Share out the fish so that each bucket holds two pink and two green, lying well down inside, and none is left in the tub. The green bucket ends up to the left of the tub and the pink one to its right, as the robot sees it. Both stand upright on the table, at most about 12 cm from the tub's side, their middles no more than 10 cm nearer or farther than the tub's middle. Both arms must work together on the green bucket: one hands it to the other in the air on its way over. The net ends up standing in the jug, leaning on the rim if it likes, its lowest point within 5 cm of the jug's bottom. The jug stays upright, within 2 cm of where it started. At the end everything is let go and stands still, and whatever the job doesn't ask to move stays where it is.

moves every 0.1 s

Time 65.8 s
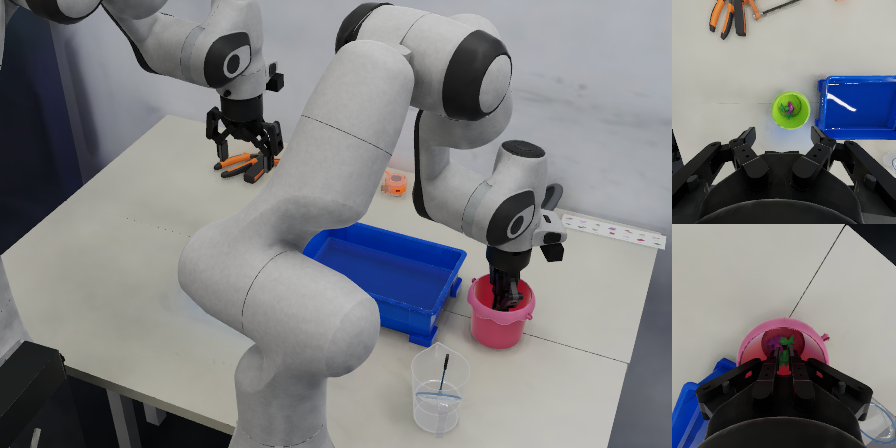C538 R577775541500600499514499401014e529624486 L461733592499600500592501461085e410602510

R500501501500499500508
R500499501500499500508
hold
hold
hold
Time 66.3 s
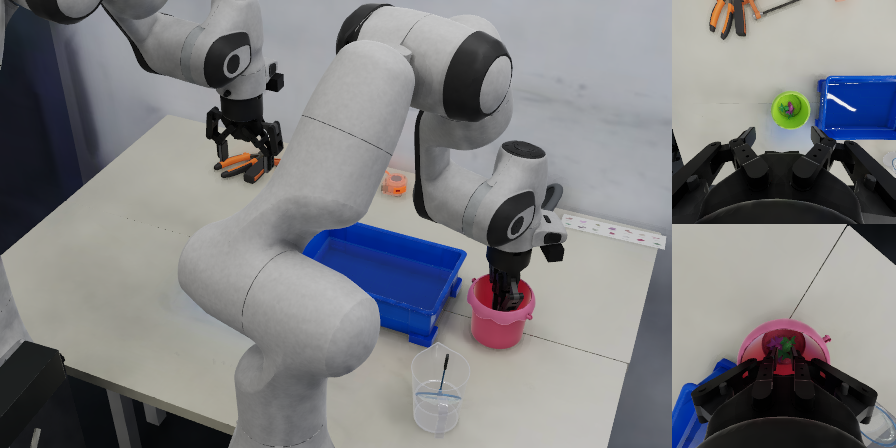C538 R577775541500600499515499401021e529624486 L461733592499600500592501461085e410602510

hold
hold
hold
R499489500
R499478500
R499460499
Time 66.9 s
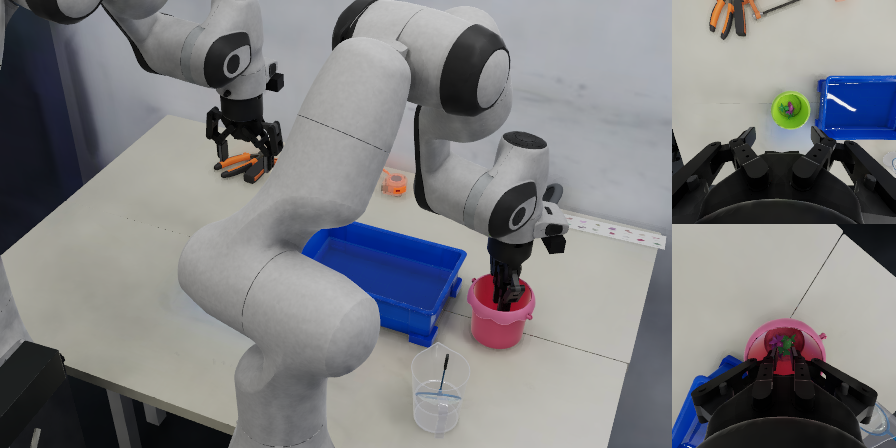C538 R577768541500600499515499401021e527620483 L461733592499600500592501461085e410602510

R499452499
R502448497500501500540
R505448496500501500540
R508451494500500500540
R509454494500500500540
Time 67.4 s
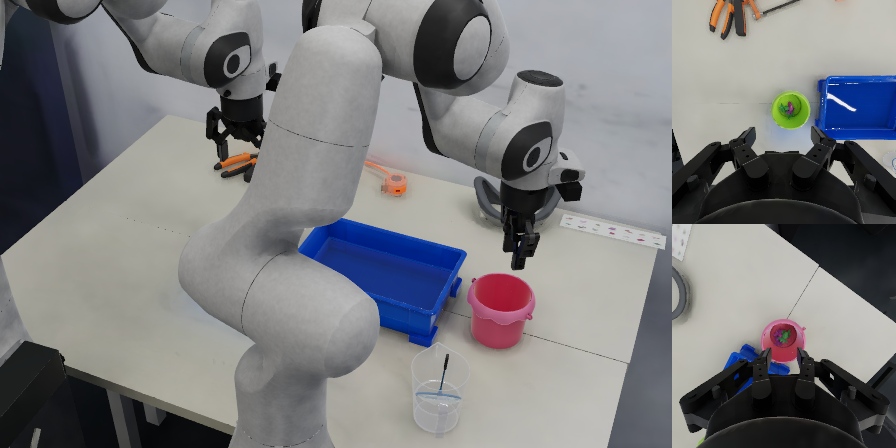C538 R579741540500600500514500401045e519606472 L461733592499600500592501461085e410602510

R508467495500500500540
R505477497499500501536
R502492499499500501528
R501498500500500500519
R500502500501500500512
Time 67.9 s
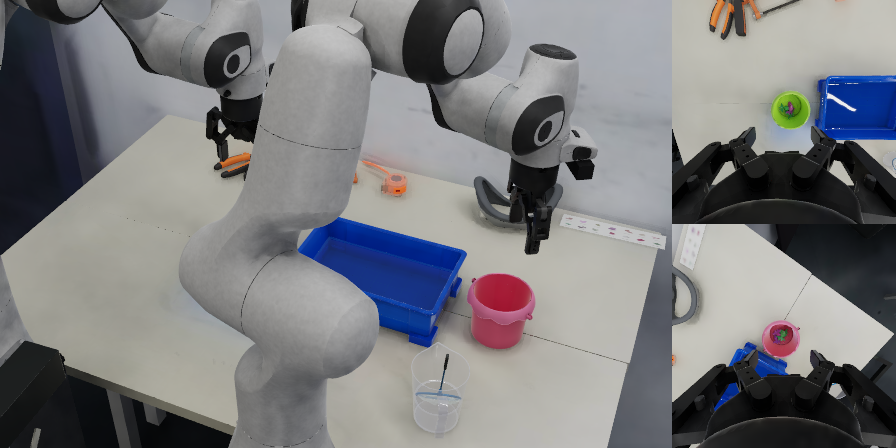C538 R581733539500600499514499401083e517602468 L461733592499600500592501461085e410602510

hold
hold
hold
hold
hold
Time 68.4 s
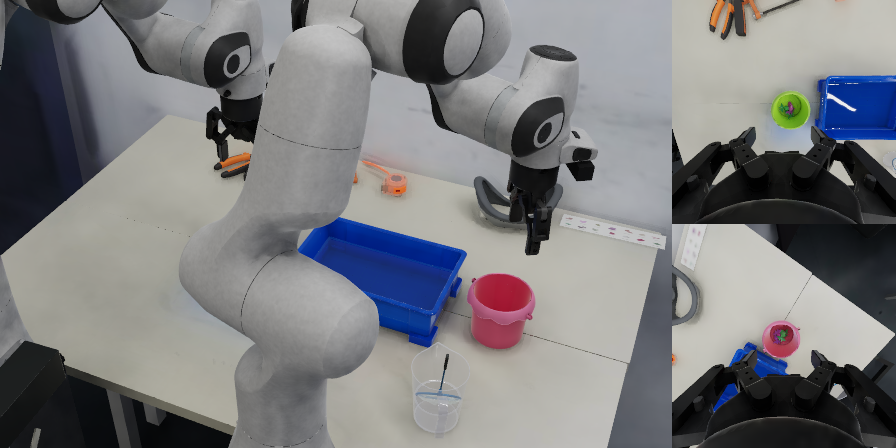C538 R581733539499600499514499401085e517602468 L461733592499600500592501461085e410602510

hold
hold
hold
hold
hold
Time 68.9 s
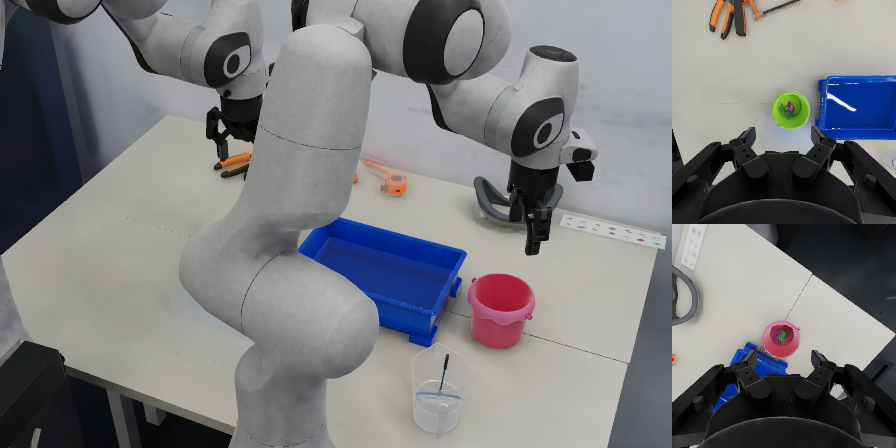C538 R581733539499600500514500401085e517602468 L461733592499600500592501461085e410602510

hold
hold
hold
hold
hold
